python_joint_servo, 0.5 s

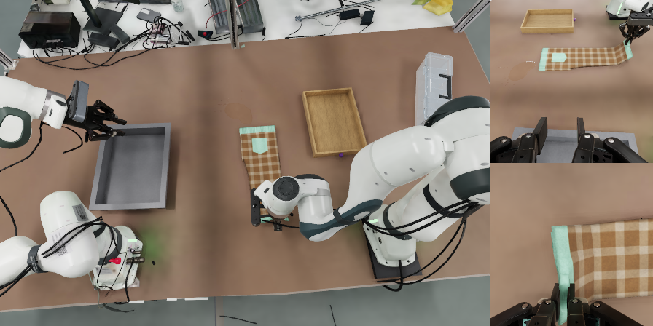R joints 45 3 38 -149 -6 152 1, 49 -88 90, 0 0 -100, 100 -6 0, 12. L joints 115 85 -119 -155 28 113 52, 328 405 354, 0 -71 -71, -100 0 0, 37. Camera -183 30 1201, 38 -2 -92, -8 -100 -1
right.servo_j([0.792, 0.059, 0.664, -2.601, -0.107, 2.661, 0.023])
right.gripper.move(0.012)
left.servo_j([2.004, 1.484, -2.079, -2.702, 0.480, 1.974, 0.915])
left.gripper.move(0.037)

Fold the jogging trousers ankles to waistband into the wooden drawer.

right.servo_j([0.756, -0.077, 0.663, -2.585, 0.070, 2.533, -0.166])
right.gripper.move(0.000)
left.gripper.move(0.036)
